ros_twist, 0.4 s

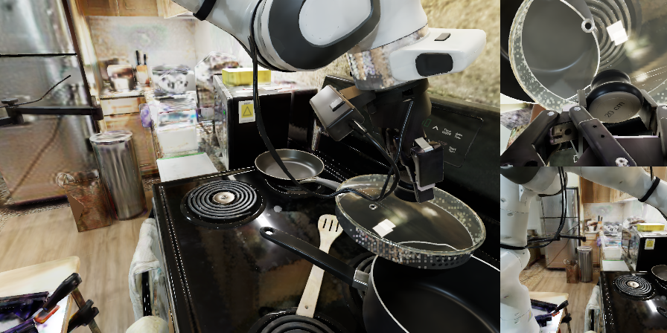R 715 -146 271, 37 -16 -92, 43 90 1, 52. Camera 353 -383 477, 34 83 -44, 93 -38 0

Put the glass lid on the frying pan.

twist: {linear: {x: 0.013, y: 0.120, z: -0.007}, angular: {x: -0.01, y: 0.00, z: 0.17}}
gripper: {position: 0.012}
